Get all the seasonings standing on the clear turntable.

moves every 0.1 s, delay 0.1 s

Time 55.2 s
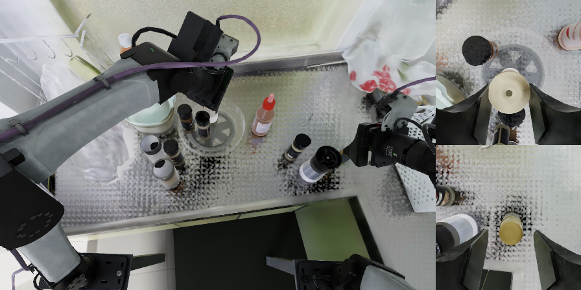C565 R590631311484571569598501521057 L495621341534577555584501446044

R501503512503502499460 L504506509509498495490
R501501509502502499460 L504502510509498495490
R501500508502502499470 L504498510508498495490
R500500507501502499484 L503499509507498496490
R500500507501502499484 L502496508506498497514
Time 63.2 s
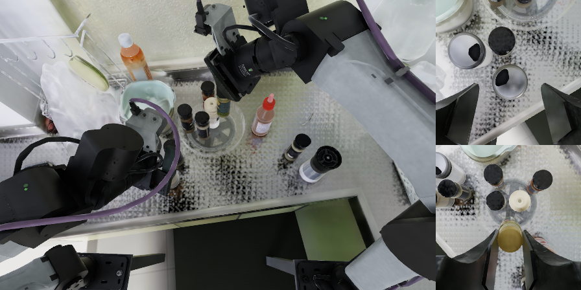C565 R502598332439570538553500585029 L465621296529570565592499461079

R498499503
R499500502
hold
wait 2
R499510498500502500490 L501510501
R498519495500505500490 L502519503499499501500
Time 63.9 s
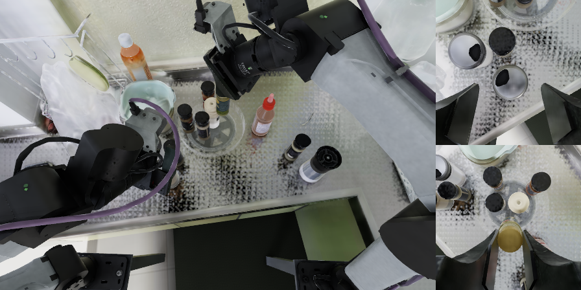C565 R502598333439569539553500585029 L465621296528570565592499461079

R497534495499507499490 L503525504
R498537496499508499490 L505524507
R499523501502509501490 L505517508
R499519506505507503490 L506511508502500498500
R498522506505504503490 L507508508502500498500
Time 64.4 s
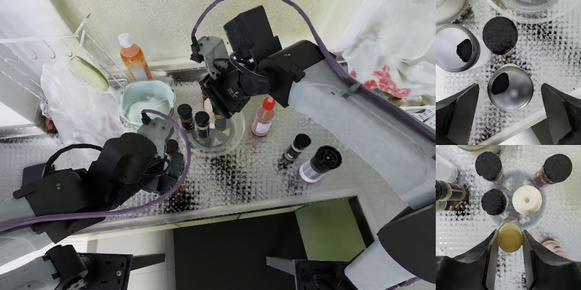C565 R500615331445574539559502581029 L466631296526573564592501461079

R499518504505502503490 L506506507
R499513503505501503490 L503504505501500498460
R498512503504501503490 L502501503501500499460
R499513502503501502490 L501499502501500499475
R500514500 L501499502501501499486
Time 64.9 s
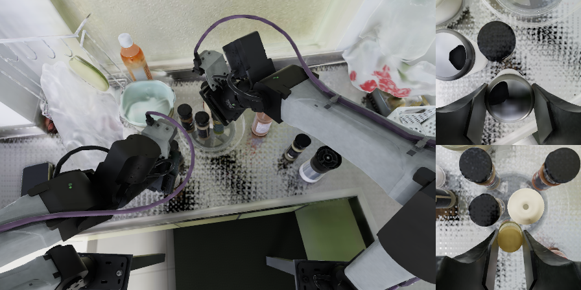C565 R499624333444572542561501579029 L467633297527572564592500461054

R501511499501500501514 L501499502501501499486
R502509498501500500509 L501499502501501499486
R502506498500500500507 L500489501
R504506495 L500478501
R508501491 L499463501
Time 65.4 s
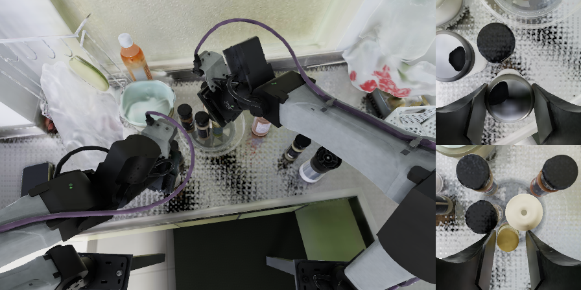C565 R498625335443569545562500579038 L467633298527571565592500461054

R511494489 L500449501
R513488487 L501439502
R526471480498500498515 L499430500
R538454474498501498515 L496425497
R548454472499502498509 L496430497
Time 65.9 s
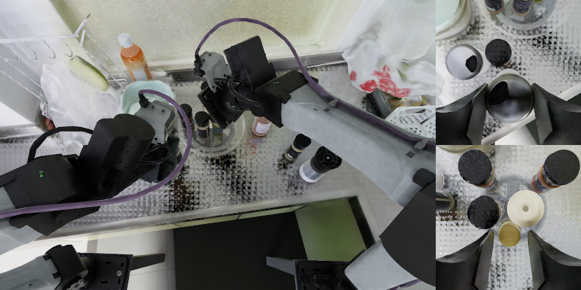C565 R499623332444570544562500579047 L469617299528571565592499461054

R554466474498504498500 L497440497499500501490
R557484475496505497500 L497454497497500503490
R545503475493503495500 L496472496496500504490
R544511473491503495500 L505479502497496503490
R546510473492503495500 L514480509498493502490
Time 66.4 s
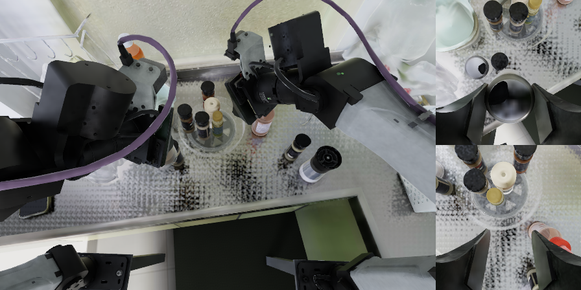C565 R515608328447568551568498573052 L470597301528570566592499462054

R554508471493505496500 L523477518499490501490
R544503474495503497500 L519478515501491499490
R542503474495503497500 L517480516501489499490
R542506473494503497500 L518481517501488499490
R550510471493504497500 L525481522502486499490
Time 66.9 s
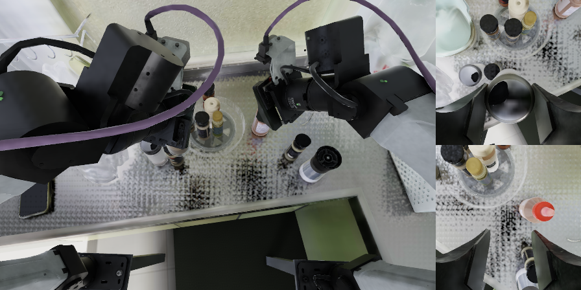C565 R530608324453570554574498567052 L480593307520572566596500471054

R541510473494503497500 L519485517502489499490
R539511472494502497500 L517490516501489500490
R538514472494501498500 L515491516501488500490
R541516472493501498500 L519490519501488500490
R538514473494501498500 L518494516501490500490
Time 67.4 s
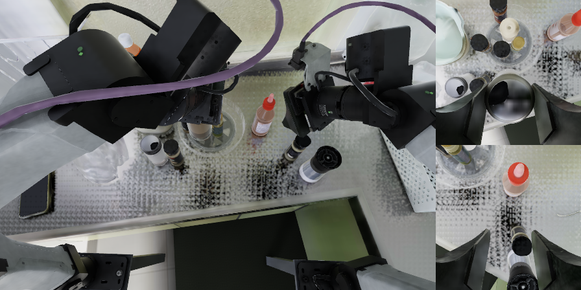C565 R545609321460572557580498560052 L491591316513571569599498484054

R522511475495498499500 L507494508501493501490
R512517478495497499500 L498499502501495502490
R507521480495496500500 L495502500501496502490
R507524482495497500500 L497504501501497501490
R507519487497497500500 L498508501
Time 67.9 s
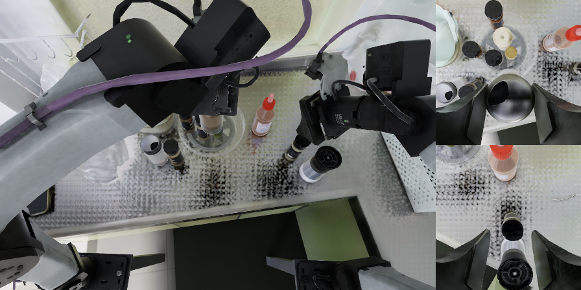C565 R553614317462574555581499558052 L496593319508572569600498490054

R506514490 L500506501
R505511492 L502502503
R505512491 L503499504504499498490
R505513491 L503499504504499498490
R505513491 L502498503504499498490
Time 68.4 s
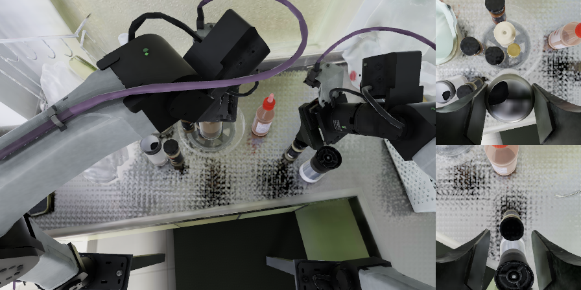C565 R554618317462575554581499558052 L496599319505573568600501491054

R504510491 L502493503504499498490
R503507491 L501489502504499498490
R503505491 L500487502504499498490
R503506490 L500487502504499498490
R503504491 L500487502504499498490
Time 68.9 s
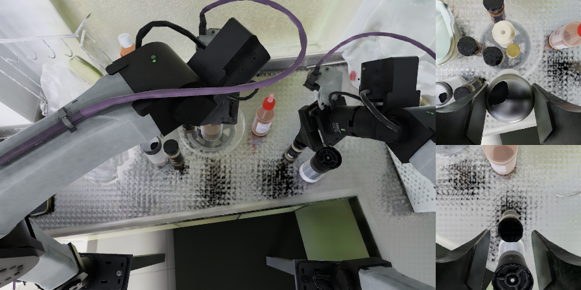C565 R554620317462575554581499559052 L496601320505573568600501491054

R502502492 L500487502504499498490
R502502492 L499488501503499498490
R502502492 L499488501503499498490
R502502492 L500488501503500498490
R502502492 L500488501503500498490
R501501493 L500488501503500498490
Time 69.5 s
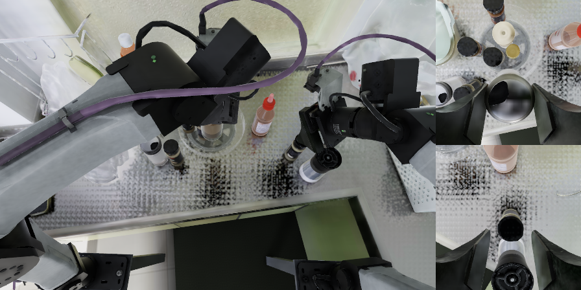C565 R555620316461575554580499559052 L496601320505573568600501492054

R500501494 L499488501503500499490
R500501496 L499488501503500499490
R501502496 L499489501503500499490
R501502496 L499489500
R501502496 L500489500
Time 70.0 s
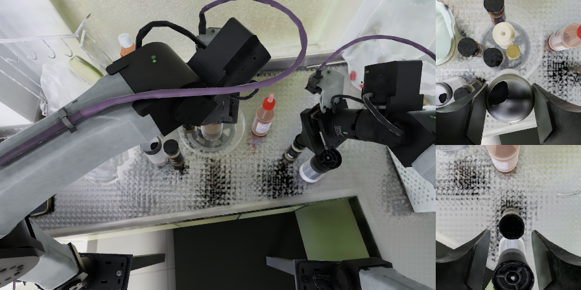C565 R555620315460574554580499560052 L496601320505572569600501492054

R500503496 L500489500
R500502496 L499489501
R500502497 L499489501
R500502497 L499489501
R500502497 L499489501
R500501497 L499489501
R500501497 L499489501
R500501497 L499489501
R500501497 L500490500
R500501497 L500490500
R500502497 L500491500
R500501497 L500492500
R500502497 L500492500
R500502497 L503501501501499498490
R500502497 L505511502500498498490
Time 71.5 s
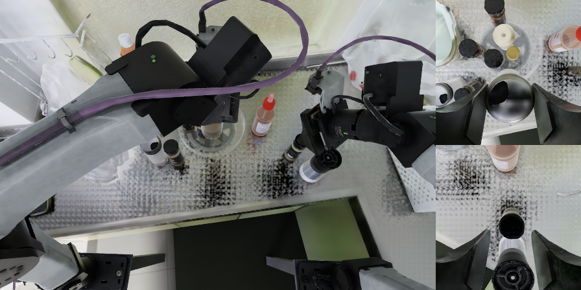C565 R555620315460574554580499560052 L496600320505572570600501492054

R500502497 L504527504500496498490
R500502497 L501543504498495499490
R500502497 L499549503497495500490
R500501498 L498549504498496499490
L499547507500497498490
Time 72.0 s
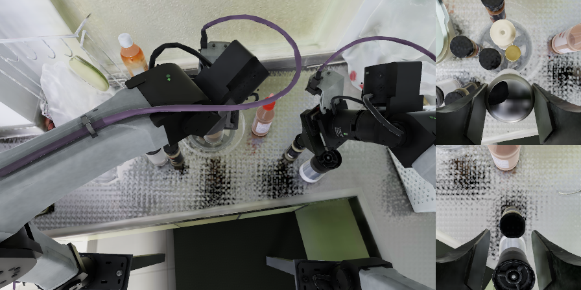C565 R555620315460575553580500560052 L497609321503572569600500495054

L499541506
L499533506500498498490
L499527507501498497490
L497527505
L495529502
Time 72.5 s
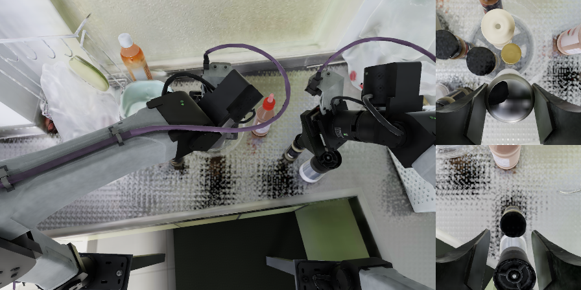C565 R555621314460575553580500560052 L498622322504571570600499495054

R500508503 L495522501499498500514
R500517505500501500500 L495516502499498500511
R498526509 L495512501499498500508
R497529515 L492513499497498502500
R496525519503502500500 L490505492496499503500
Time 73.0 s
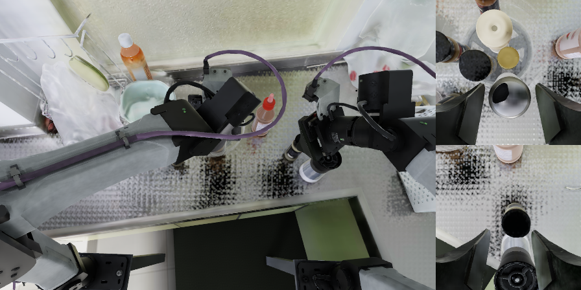C565 R555626313461577551580501560052 L499624323506569572600496496064

R496522520503502500500 L489495486496499503500
R497513518504502500471 L488483479495499503500
R498507516504502500471 L487474474495499503500
R498504512503502500483 L488472471494499504500
R498505510502502500487 L473483472494506506515
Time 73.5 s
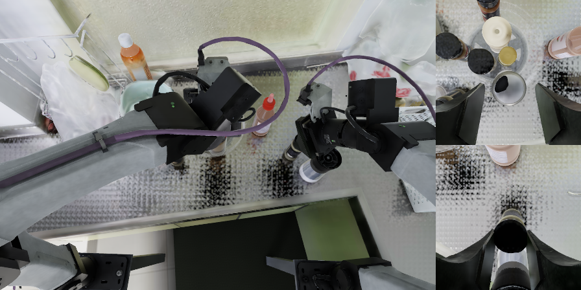C565 R555631316461576552580501560037 L499613320508567574600493496064

R498505510502502500487 L459496475493513509515
R499505510502502500487 L460510479492513510510
R499494509 L466519485492518510500
R499483508 L475527488492524509500
R494469509501500499490 L478532488491527509500
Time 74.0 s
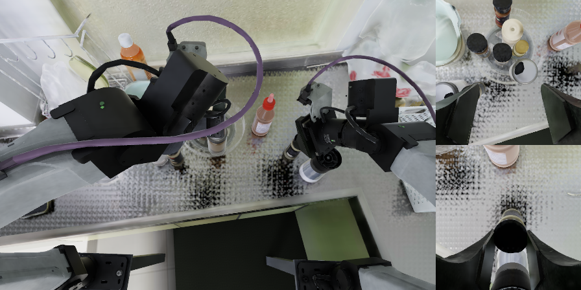C565 R555631316461576552580501560037 L487602315514565575599494486079

R490455511 L483525491493527506500
R487451511503499500490 L490518492494526504500
R480458508501495500490 L492520491494526503500
R474467505499491499490 L491522491494526503500
R469471506498489499490 L491523490493525503500
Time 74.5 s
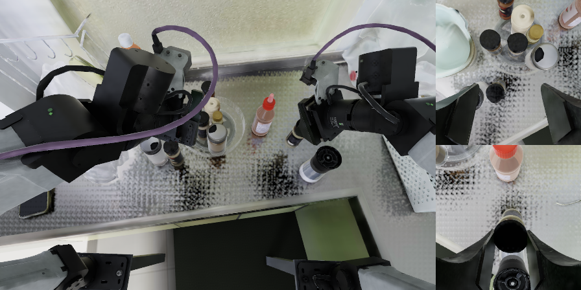C565 R551616319458574553578499563037 L478603315528567569593500463079

R465475507498485499490 L490523489494527503500
R463476507499482499490 L490522489494529502500
R468480506500483499490 L492523488494526502500
R465479505500481500490 L493522488494527501500
R463478505500480500490 L493523486493529501500
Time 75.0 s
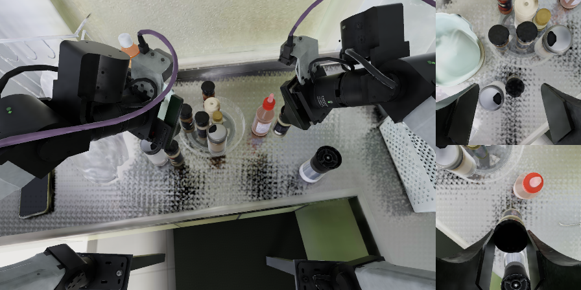C565 R539605321451575544566499575037 L469604315540567562583503444079

R465481506500481500490 L493523486493526501500
R463481505500480500490 L491524484492527501500
R462481503499479500490 L490526480491529502500
R465484503499481500490 L491527479490526501500
R461486502499482500490 L489529478490526501500
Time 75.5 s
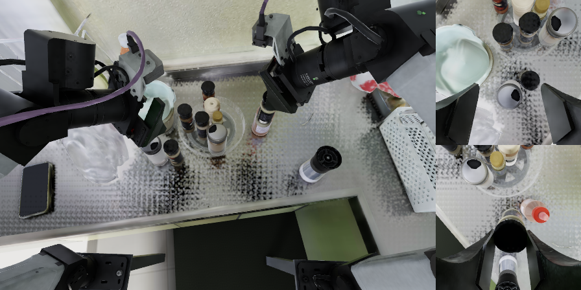C565 R526596325442575533547498588037 L462604317551567554568507427079

R462489500498484500490 L489529477489526500500
R461490502498486500490 L488530478489525500500
R467493501498488500490 L492530478488522499500
R477504499498492500490 L500534479487518498500
R485512498498495500490 L505537481487514497500
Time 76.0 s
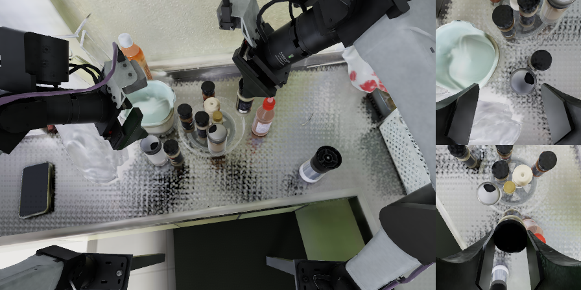C565 R514590327438575523533498594037 L455606317558568545552511415079

R488517498498496500490 L507539482487511496500
R487515501499496500490 L506541483486509496500
R485508504502497502490 L506538486487508496500
R484505506504497503490 L506533489488507496500
R485507507504497503490 L506532489489506495500
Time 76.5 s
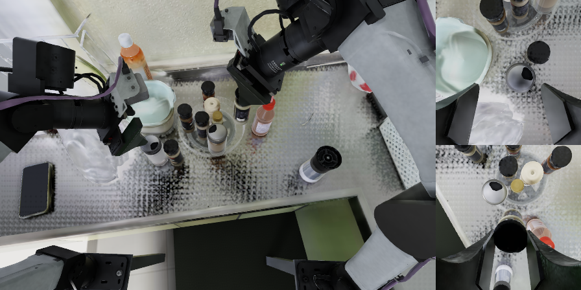C565 R513596325439577518531502595037 L454612315559570539546510412079

R486504507504497503490 L506533489489506495500
R486499507505498503490 L506533488489506495500
R486497506505498503490 L507529488489506495500
R487497505505498503490 L507526488489505495500
R489496505504498503490 L507524488489505495500
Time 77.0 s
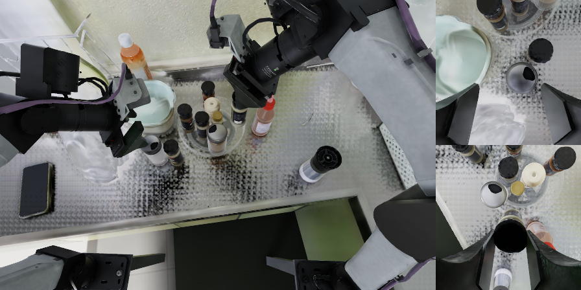C565 R511599326439578517530502595037 L454615315560571538544511411079

R490495505504498503490 L507524487489505495500
R490494505504498503490 L507525487488505495500
R490494505504498503490 L507525487488505495500
R490494505504498503490 L507525486488505495500
R490494505504498503490 L507524486488504495500
R490494505504498503490 L507524486488504495500
R491494505504498503490 L507524486488504495500
R492495504503499503490 L507524486488504495500
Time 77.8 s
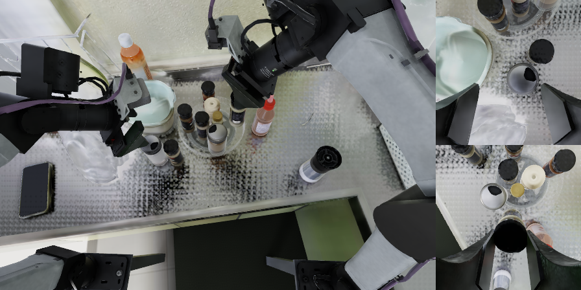C565 R510599326439577517529502596037 L454615316560570538544511411079

R495496503503499502490 L507524486488504495500
R497497502 L506520487489504495500
R497498501 L505511491493503495500
R498498500 L505503493496503496500
R498498500 L504501494497503497500
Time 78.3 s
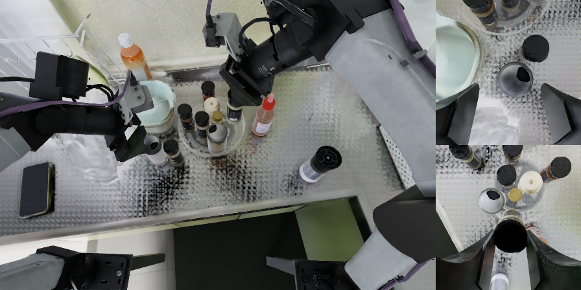C565 R509598327437576519529500596037 L454620314562572531543503410079

L504501494498502498500
L503502495498502498500
L503502495498502498500
L503501495498502498500
L503501495498502498500
L503501495498502498500
L503501495498502498500
L503501495498502498500
L502501495
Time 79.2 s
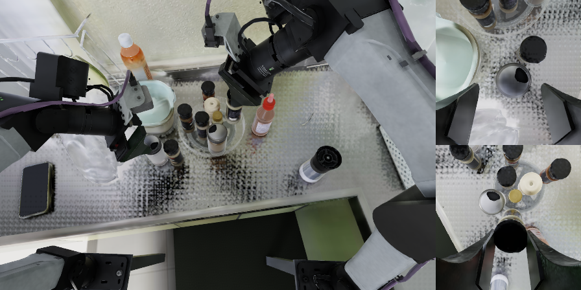C565 R509598327437575519528500596037 L455620313563571531542502409079

L501502496
L500502497
L500502497
L500502498
L499502498
R504507503499498500490 L499502498
R508515506498496500490 L499502498
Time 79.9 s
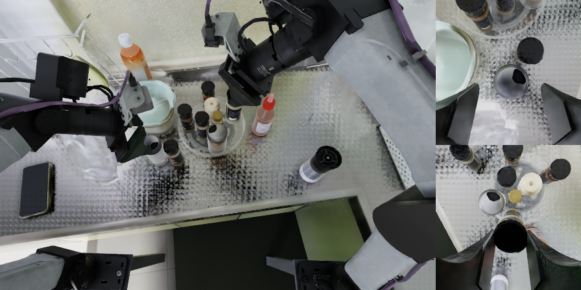C565 R509598327437575519528500596037 L455620313565570530541501409079

R507530505497494500490 L500502498
R504545503496492499490 L500502498
R505548502495493498490 L500502498
R502545502497496499490 L500502498
R500545504 L500502498
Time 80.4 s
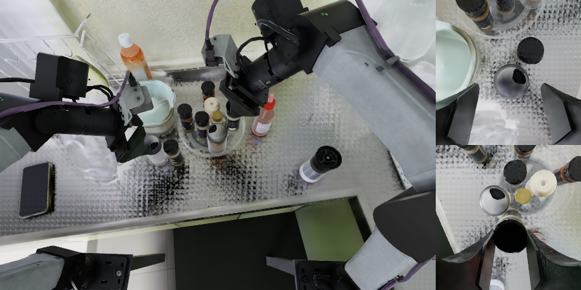C565 R508608325436576510519503598037 L455620313565570530541501409079

R501541503 L500502498
R501530503 L500501498
R500520505503501502490 L500501498
R501518505503501502490 L501510499
R503517502 L503519500
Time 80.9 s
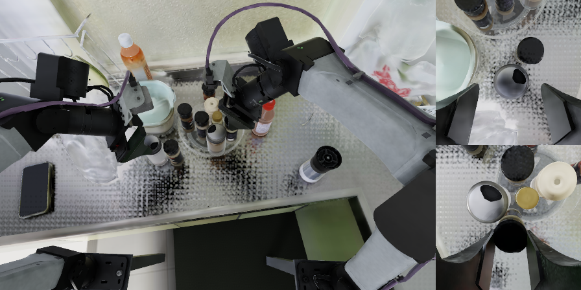C565 R508623325436577508518504598037 L455621313565571529541500409079

R503509503501501501514 L505527503
R503504502501501501512 L508527509
R504499501500501501509 L508519513504499499500
R506500499 L509513515505499499500
R512493497 L508504514505499499460
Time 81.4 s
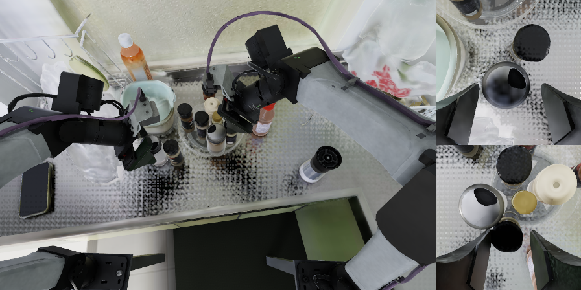C565 R507625327434575510517502598049 L456632311564573525541496409079

R518484495498501498500 L506499511505498499460
R524472493498502498538 L504497509504498499475
R531463491497504498538 L503497507503498500485
R535460490496505498523 L503497506503499500485
R529475488494504497500 L503497506503499500486
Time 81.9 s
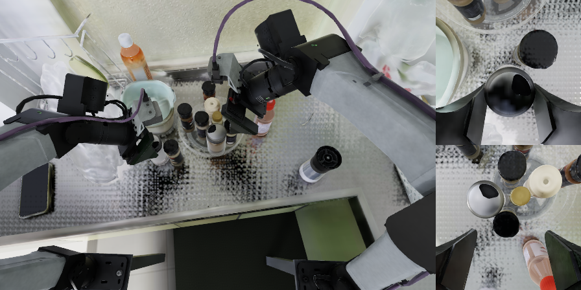C565 R510615327433573514518498598086 L457634313565572527541497409054

R532483483493509497500 L503497506503499500490
R537488479492515497500 L503497506503499500490
R537491480492516497500 L503497506503499500490
R539493481492522497500 L503487505
R540500483492526496500 L501477505
